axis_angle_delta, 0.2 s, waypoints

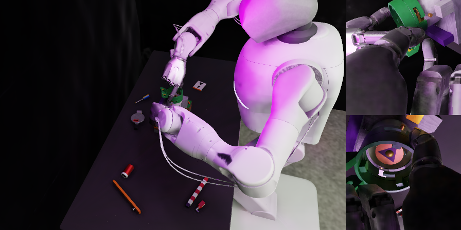R 432 4 186, 23 -9 -97, -36 -93 0, 73, tips -59 -51 202, -58 -141 201, -28 -77 98, -6 -78 91, 12 -85 82. L 423 110 198, -22 -80 -56, 92 2 -39, 5, tips -42 90 191, -42 101 190, -26 79 99, -6 81 93, 13 87 83. Camera 227 890 994, 16 -67 -72, -97 -22 0

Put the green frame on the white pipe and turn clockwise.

right position: 0.0 0.0 -0.5; rotation: 0.50 -0.74 0.45 0.1; gripper: 3.1; thumb: 0.0 0.0 0.0
left position: 0.0 0.0 0.0; rotation: -0.46 -0.19 -0.86 0.1; gripper: 0.5; thumb: 0.0 -0.1 0.0; index: 0.0 0.0 0.0
